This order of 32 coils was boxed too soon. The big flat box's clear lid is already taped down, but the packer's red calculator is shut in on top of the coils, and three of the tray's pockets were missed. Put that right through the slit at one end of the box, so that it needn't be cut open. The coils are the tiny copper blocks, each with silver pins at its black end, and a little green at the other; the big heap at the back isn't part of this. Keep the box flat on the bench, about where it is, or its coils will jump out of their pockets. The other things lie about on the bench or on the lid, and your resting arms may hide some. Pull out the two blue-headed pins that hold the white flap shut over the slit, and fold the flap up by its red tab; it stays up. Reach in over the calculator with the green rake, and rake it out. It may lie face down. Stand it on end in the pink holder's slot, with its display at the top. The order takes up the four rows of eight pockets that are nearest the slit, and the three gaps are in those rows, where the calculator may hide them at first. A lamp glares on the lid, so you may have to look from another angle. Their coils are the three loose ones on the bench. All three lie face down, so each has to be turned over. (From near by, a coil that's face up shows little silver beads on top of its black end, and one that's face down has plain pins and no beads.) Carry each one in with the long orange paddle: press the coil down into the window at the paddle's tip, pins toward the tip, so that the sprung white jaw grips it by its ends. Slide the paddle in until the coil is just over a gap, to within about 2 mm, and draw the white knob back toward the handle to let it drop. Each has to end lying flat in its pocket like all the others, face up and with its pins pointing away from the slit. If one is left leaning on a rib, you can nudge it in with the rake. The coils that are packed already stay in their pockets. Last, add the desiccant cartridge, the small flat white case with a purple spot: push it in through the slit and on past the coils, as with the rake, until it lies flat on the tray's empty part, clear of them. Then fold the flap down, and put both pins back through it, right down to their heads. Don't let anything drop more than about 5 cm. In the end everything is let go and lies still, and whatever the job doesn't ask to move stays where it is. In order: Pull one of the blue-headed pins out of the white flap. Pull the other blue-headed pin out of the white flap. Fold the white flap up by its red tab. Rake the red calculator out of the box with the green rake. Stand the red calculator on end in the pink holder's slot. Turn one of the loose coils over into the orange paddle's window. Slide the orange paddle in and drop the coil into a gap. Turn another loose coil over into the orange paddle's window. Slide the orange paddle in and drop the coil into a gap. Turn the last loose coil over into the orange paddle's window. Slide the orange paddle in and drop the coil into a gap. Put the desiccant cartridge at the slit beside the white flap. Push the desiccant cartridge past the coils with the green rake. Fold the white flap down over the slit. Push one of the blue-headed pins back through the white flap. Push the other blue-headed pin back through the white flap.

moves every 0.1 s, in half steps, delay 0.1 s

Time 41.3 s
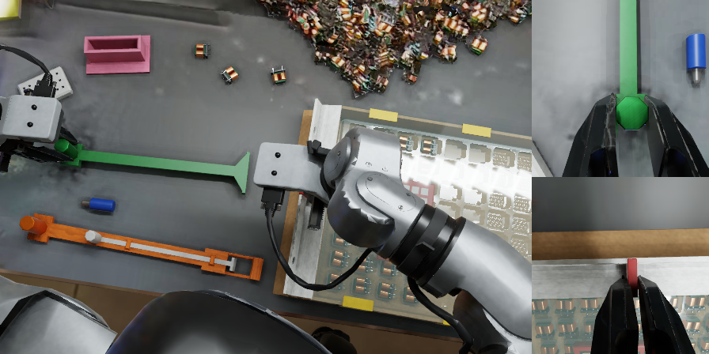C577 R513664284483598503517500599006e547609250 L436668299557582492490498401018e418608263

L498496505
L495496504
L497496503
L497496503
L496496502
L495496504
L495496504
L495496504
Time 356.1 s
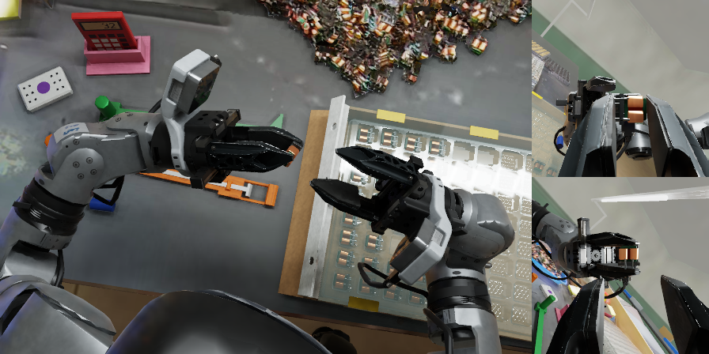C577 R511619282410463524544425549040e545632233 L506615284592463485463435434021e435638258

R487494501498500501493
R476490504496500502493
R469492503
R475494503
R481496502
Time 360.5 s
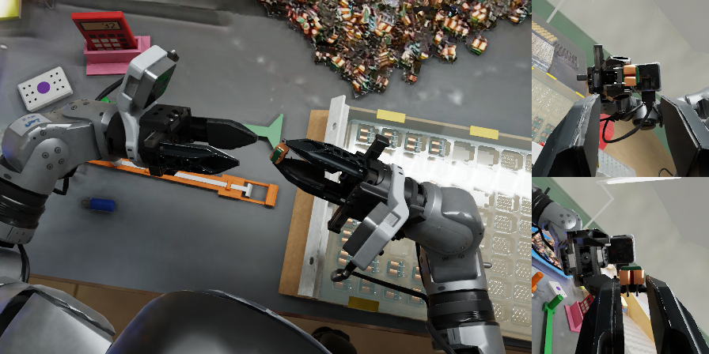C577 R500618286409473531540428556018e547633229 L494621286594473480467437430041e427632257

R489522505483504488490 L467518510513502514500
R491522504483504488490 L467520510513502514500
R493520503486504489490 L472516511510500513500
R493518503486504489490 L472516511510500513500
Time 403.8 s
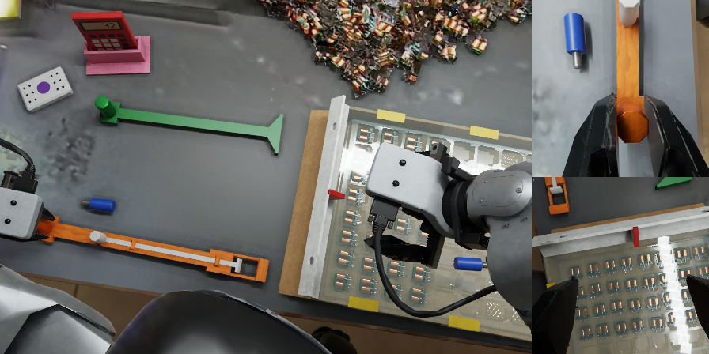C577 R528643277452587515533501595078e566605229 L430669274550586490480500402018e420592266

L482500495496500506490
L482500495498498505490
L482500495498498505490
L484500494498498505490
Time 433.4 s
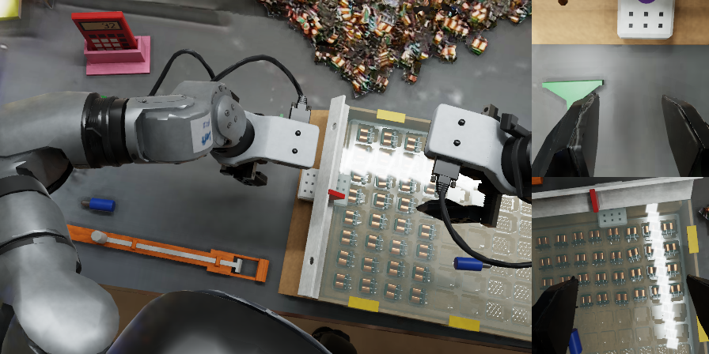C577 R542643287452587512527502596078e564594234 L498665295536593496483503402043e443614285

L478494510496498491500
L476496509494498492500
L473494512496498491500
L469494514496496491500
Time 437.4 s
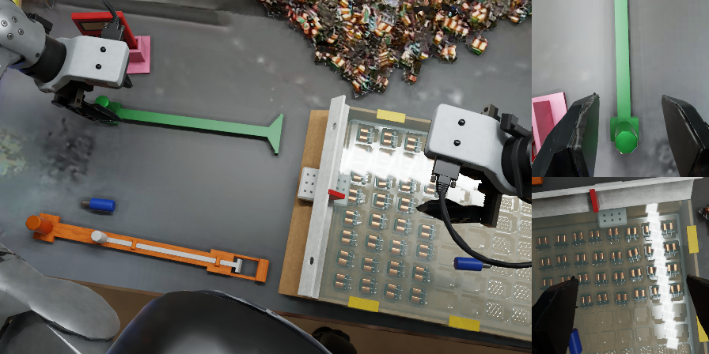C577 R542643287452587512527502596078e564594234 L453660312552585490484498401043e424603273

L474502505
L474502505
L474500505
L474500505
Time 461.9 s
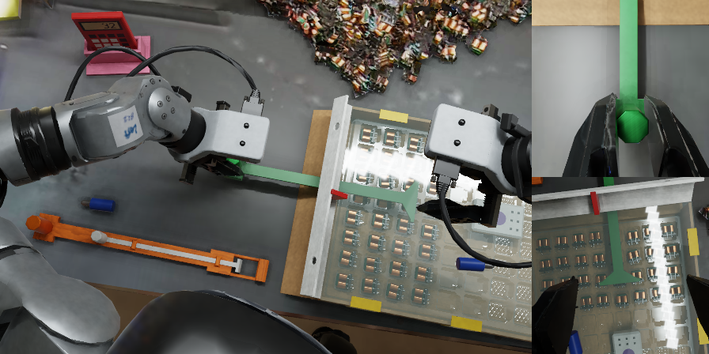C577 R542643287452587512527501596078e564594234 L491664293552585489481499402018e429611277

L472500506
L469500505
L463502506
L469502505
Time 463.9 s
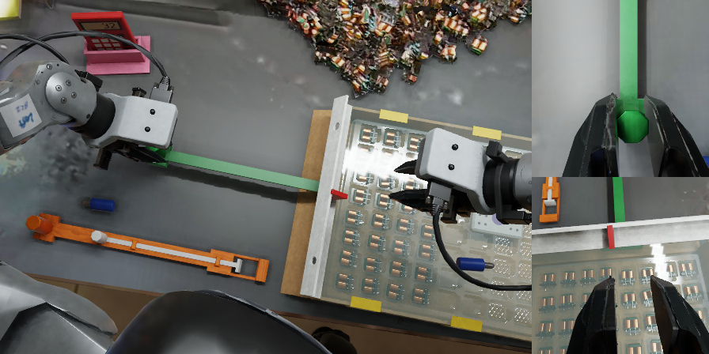C577 R533649285429569515524503597025e565604232 L466664298552585489479500402018e421599269

R476506500506498519500 L466500507
R476508500505498522500 L461502507497496503490
R474510496507498525500 L457504506497496503490
R479506498505498522500 L463502506497496503490
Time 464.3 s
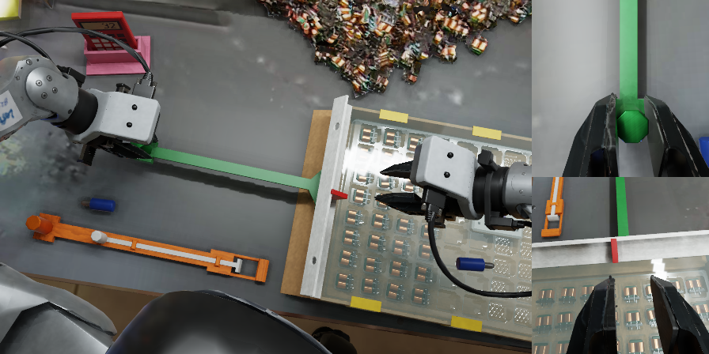C577 R529651285422560517523502597025e563609232 L462664299552585489478500402018e421598269

R479506498505498522500 L462504504497494503490
R477508497505498522500 L460504503497494503490
R476510496506498524500 L456506505497496503490
R480508496505498520500 L460504505
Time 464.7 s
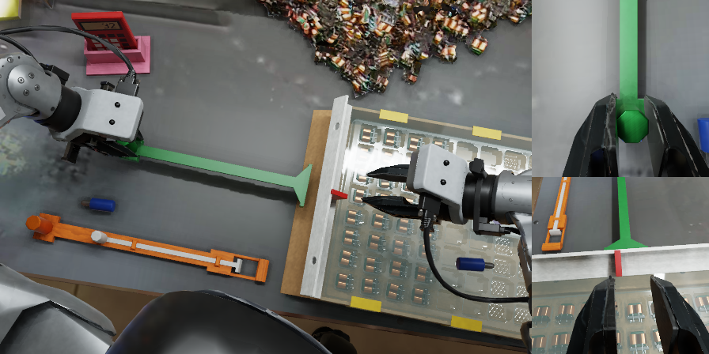C577 R526653284415549518522502597025e561614232 L457665299552585488478500402018e421598268

R481506498505498520500 L463504506
R483506497504498518500 L465506501497496503490
R485506496503498516500 L465506501497494503490
R487506495504498514500 L467506500497494503490
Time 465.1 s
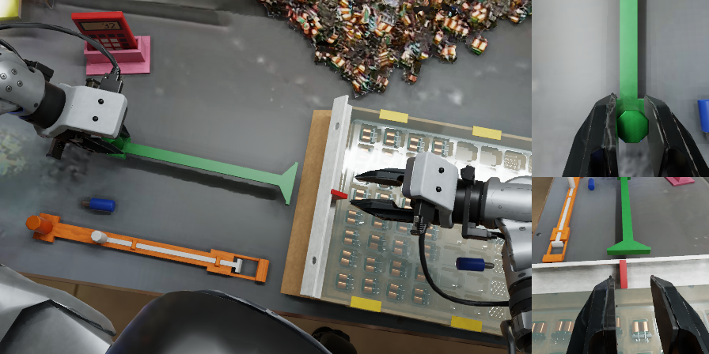C577 R523655284410540518521502598025e558618233 L453665300552585488478500402018e421598268

R487506495504498514500 L470506502498494501490
R487506495502498514500 L472504502
R489506496501500511500 L476504500
R494504496501500506500 L476506500497496503490
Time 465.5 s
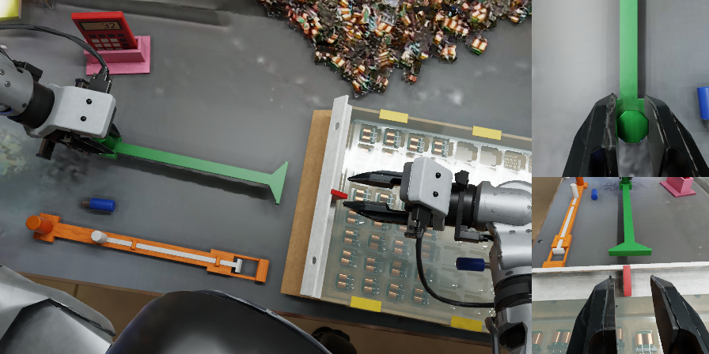C577 R521656284407533518520501598025e556621234 L450665300552584488478500402018e420600268

R496502495 L478508501497496503490
R494500496 L477508502498496505490
R494500496 L477508502498496505490
R494500496 L477508502500496504490
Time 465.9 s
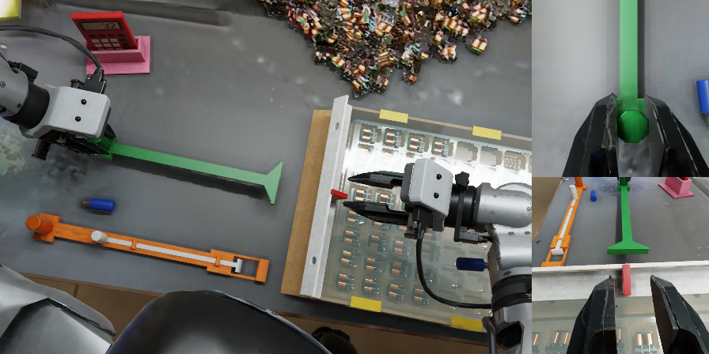C577 R521656284407532519520501598025e555622234 L448666300552584488478499402018e420601268

R494500496 L478508501
R494500496 L480510500
R494500496 L482514499497496503490
R494502496 L482514499497496503490
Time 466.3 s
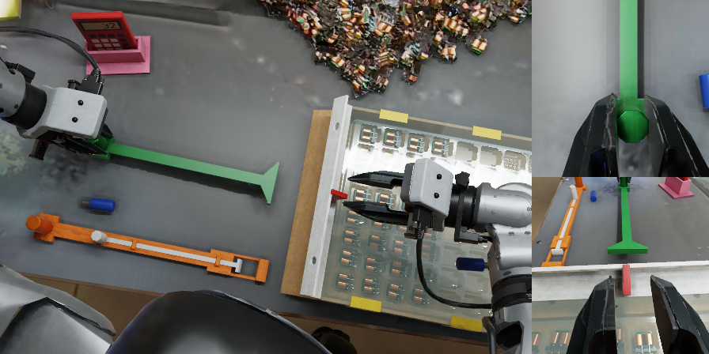C577 R521656284407532519520501598025e555622234 L447667301553584488478500402018e420602268

R494502496 L481512502498496505490
R496502495e502492504 L480512500498496505490
R496502495e503492503 L484508499498496505490
R496502495 L484504499498496505490
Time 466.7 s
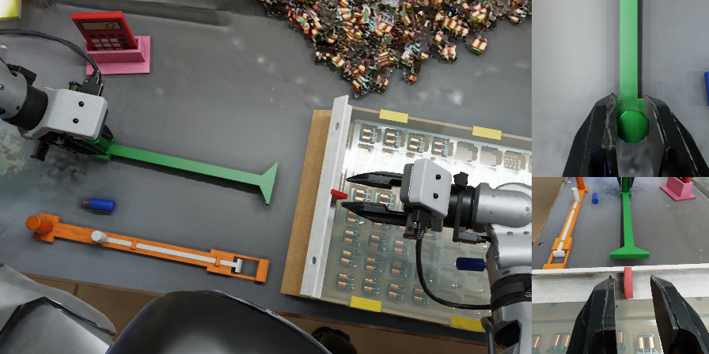C577 R520656284407531518519501598025e555622234 L447669301553584488478500402018e420605268

L484502499498496505490
L484502499498496505490
L487502500498496505490
L487502500498496505490
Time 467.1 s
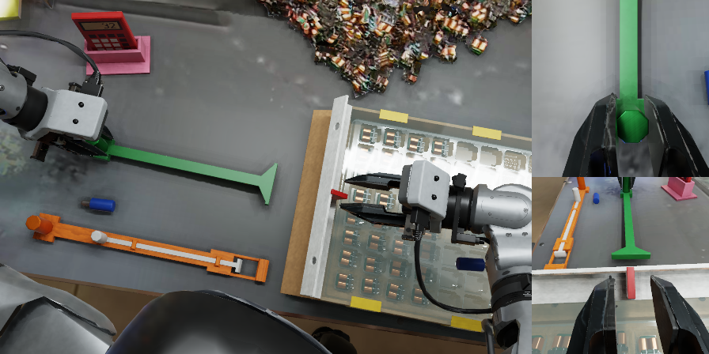C577 R520656283407531518519502598025e556621235 L447669301553584488478499402018e420605268

L484502499498496505490
L484502499
L487500500
L486500498
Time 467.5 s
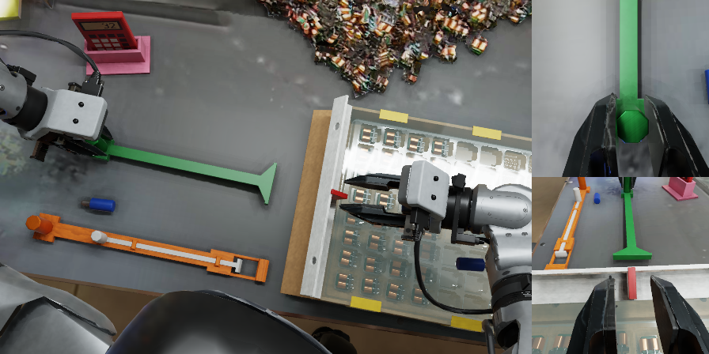C577 R520656283407531518519502598025e556621235 L446670301552584488479499402018e420605268

L486502498
L484502499
L486502498
L486502498
R492508501499500494500 L486502498497496503523
R482514504497500488500 L486502498499496503523
R473522503494498481500 L488502499499496503518
R472524502494496481500 L488502497
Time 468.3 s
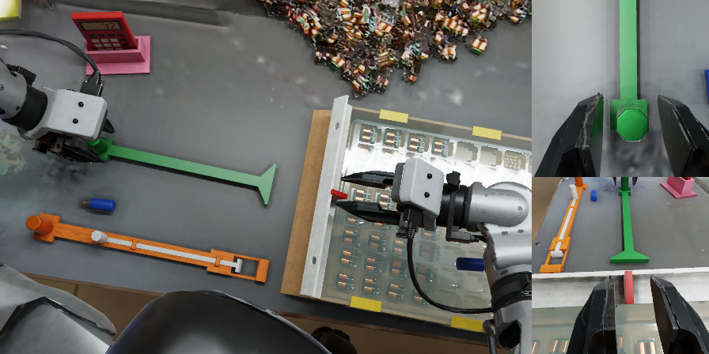C577 R518657284408534518520501598025e556620235 L447669301552584488478499402038e420605268

R482520499495496480500 L484490499497496503500
R490516498495498480500 L482478499497496503500
R491512495495498478500 L483470501497494503500
R492510497495500478500 L483468501499494503500
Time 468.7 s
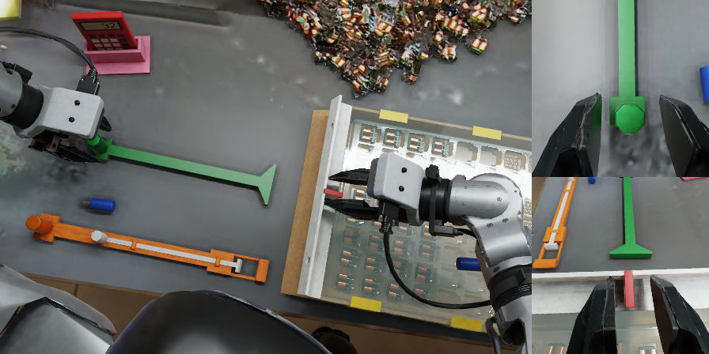C577 R516659285412545517519501598025e558617235 L446667301552585488478499402040e420603268

R490510498496498482500 L485470500
R488512499493498475500 L487472495501494506500
R488514499493498466500 L489472490501494513500
R492512497494498472500 L491480491499494512500
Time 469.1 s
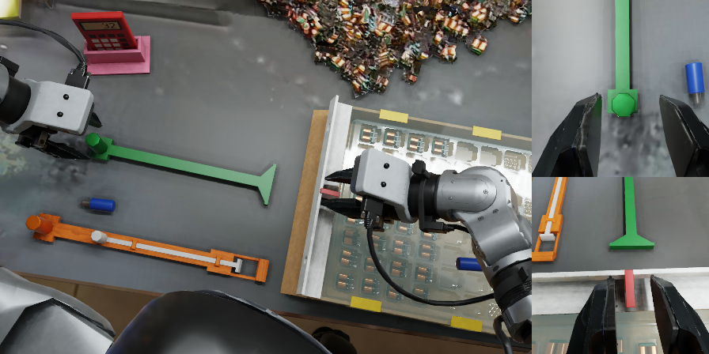C577 R515660285419557515519501598025e559613236 L444662300549586488478499402040e421596268

R491516495493500470500 L494492483499492518500
R491518500492500464500 L491500476502490530500
R493520499491498456500 L487506466502490539500
R495522498493498455500 L492514462503488536500
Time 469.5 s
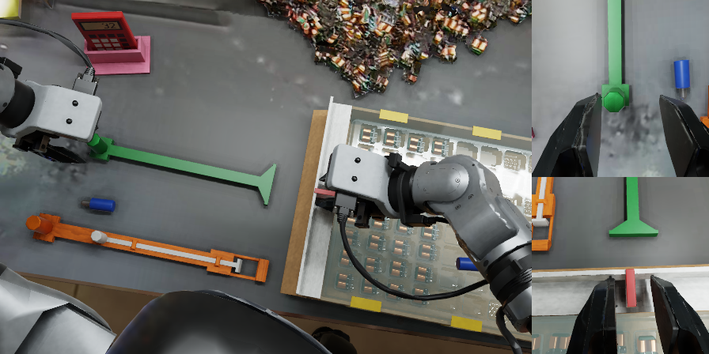C577 R514662285433573512519502598025e559607239 L444659298538592491478499402040e425584269

R497518497495500469500 L487516471501488526500
R498518496495500469500 L483518473500490529500
R500516500493500466500 L483518473502490534500
R499512503496500471500e479498523 L479516474501492530500
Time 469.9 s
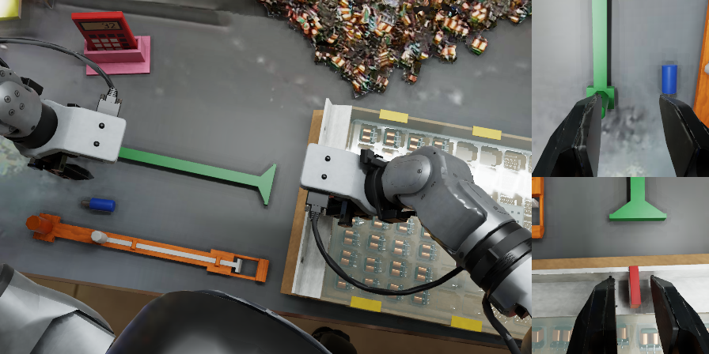C577 R513665284449586508519502598025e557604244 L447660294525597495481500402040e429577269

R501512502496500471500e477502522 L474520468500492533500
R502512504497500469500 L476520471501492535500
R502508505498498470500 L483516477502494532500e487518500
R502510505498498470500 L484518479503492531500e477536504
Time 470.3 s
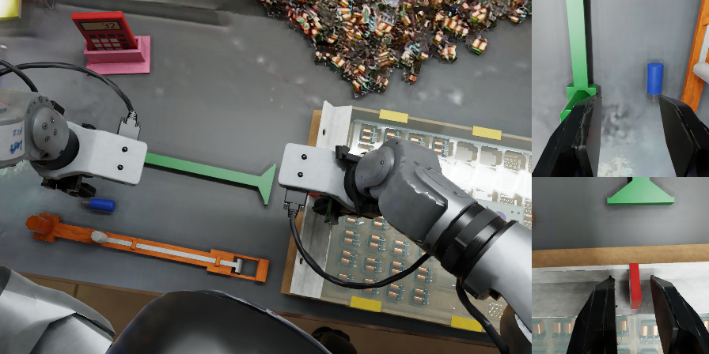C577 R514667284466594505520502598025e552602249 L447662289509599497483498401040e428578268

R503512503497498469500 L485518476505492535500
R506512504498500470500 L477516478502492534500
R505510502496500471500 L481510482505494535500
R506512504497500469500 L483510486508496536500
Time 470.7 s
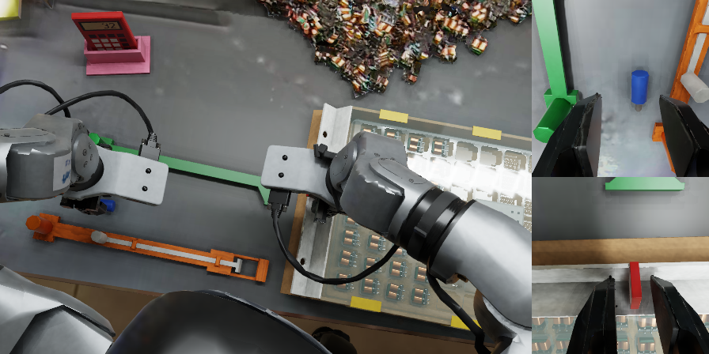C577 R515668284484599502519501598025e546601253 L447666284495600498486497401040e424589269

R508510503496500471500 L484506490510494533500
R507510501495500469500 L465504490507494530500
R507508501495498465500 L464508479496494520500
R502498504497500473500 L475506485494496511500
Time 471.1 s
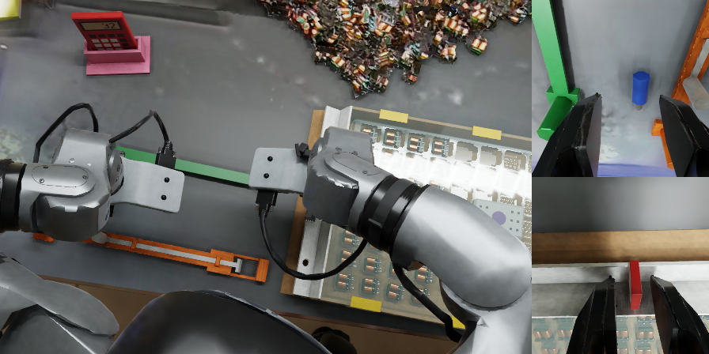C577 R516670284502600498519501598025e538600256 L448666284483599504487501401040e423604271

R492486506499500487500 L485504491496498506500
R490488507 L486504493498498505500
R497500508 L486504493498498505500
R501514506 L486504493498498505500
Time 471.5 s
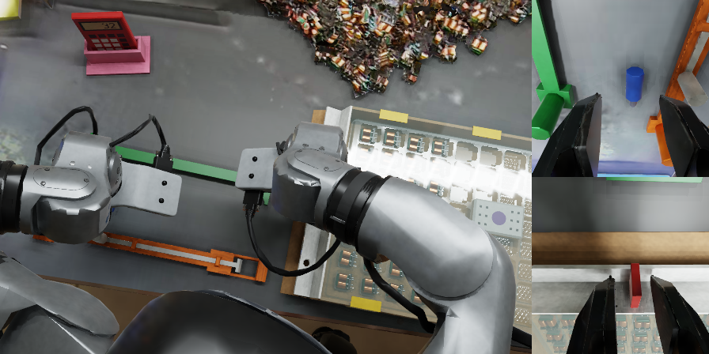C577 R514668284510599497517501599025e533599258 L447667283482598502487500401040e423604271

R506516504 L486504493498498505500
R512514503 L486504493498498505500
R512510503 L486502493498498505500
R516510501 L488502492498498505500
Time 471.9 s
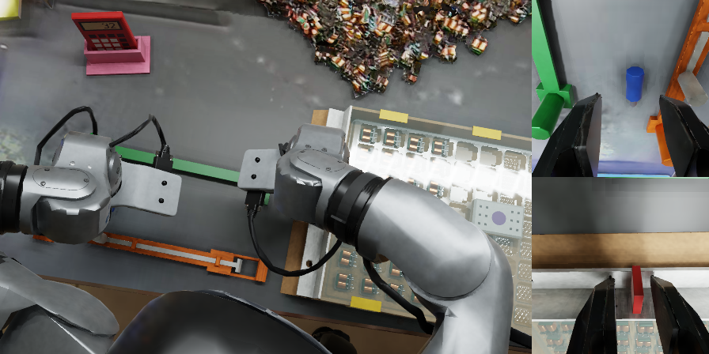C577 R515670283510599496519502598025e533600258 L447667283482598502487500401040e423604271

R512508503 L488504492498498505500
R509504505 L486504493496498506500
R505504506 L487504491495498504500
R505504506 L488504492
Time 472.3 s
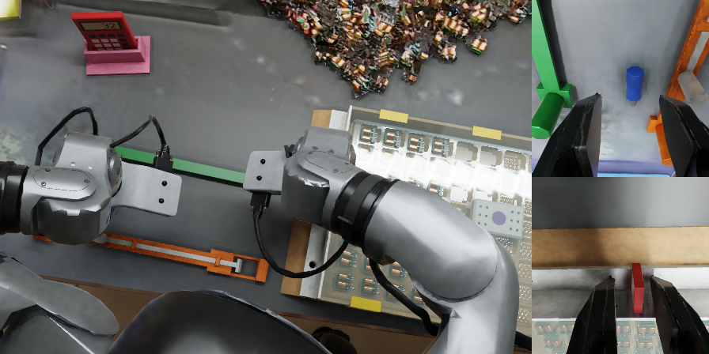C577 R516671283510599496519502598025e534601258 L447667283482598503487500401040e423604271

R502494505 L486502493498498505500
R500486504 L486502493498498505500
R498478505 L485504491496498506500
R497478508 L485504491496498506500
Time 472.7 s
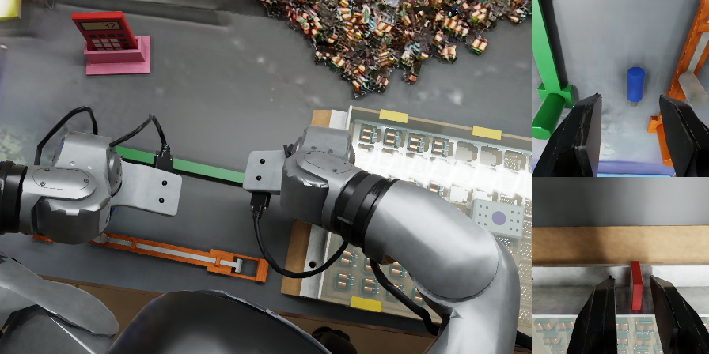C577 R517670284510599497518501598024e534600258 L447667284482598503487501401040e423604271

R498484505 L485504491496496506500e502488504
R500486504502502504500 L486502493498496505500e502486504
R500484504502502505500 L483504486494496505500
R498482505503500507500 L483508481492498506500
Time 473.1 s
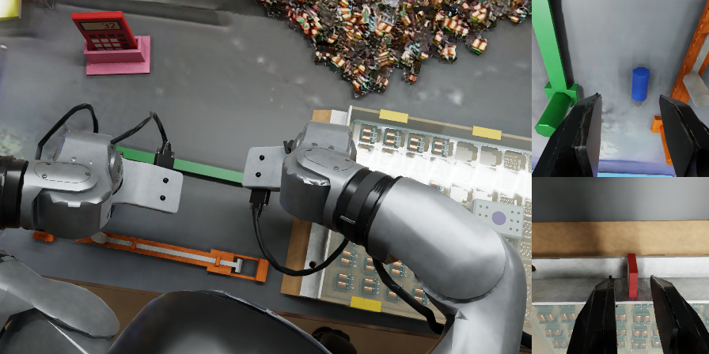C577 R517667284510599497518501598024e535598258 L448666284482598504487502401040e423603272

R495484504503500507500 L485506487494498507500
R496484506503500507500 L485504491496496506500
R494486507503500507500 L485504491498496505500
R494486507505500506500 L486504493498498505500
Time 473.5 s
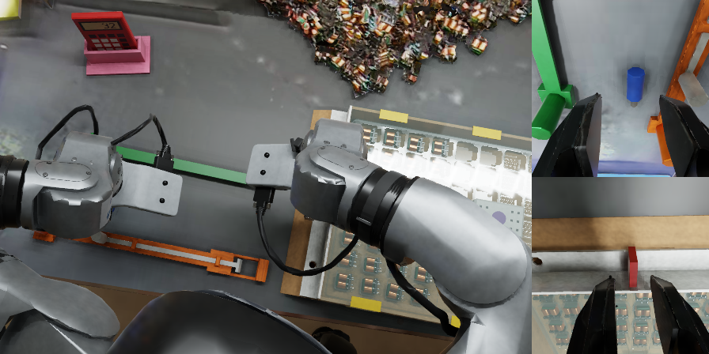C577 R517665284506600497519502598024e537596257 L447667283482598503487500401040e423603272

R496486506505500506500 L485504491496498506500
R496486506505500506500 L487504491496498506500
R497484508503500507500 L485504491496498506500
R495484509503500507500 L486502493
